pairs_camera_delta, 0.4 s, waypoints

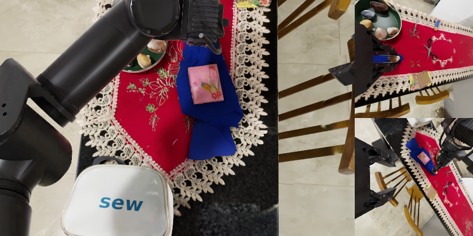R 297 -107 754, -25 9 96, 60 -77 22, 75. L 50 -197 915, 5 -13 99, 100 8 -4, 20. Camera 846, -2 -30 -95

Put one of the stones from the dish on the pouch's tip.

R: position x=+0 y=+0 z=+0 rotation rx=-0.1 ry=+0.0 rz=+0.1 grip=+1 | L: position x=+2 y=+0 z=+0 rotation rx=+0.0 ry=+0.1 rz=+0.3 grip=-8
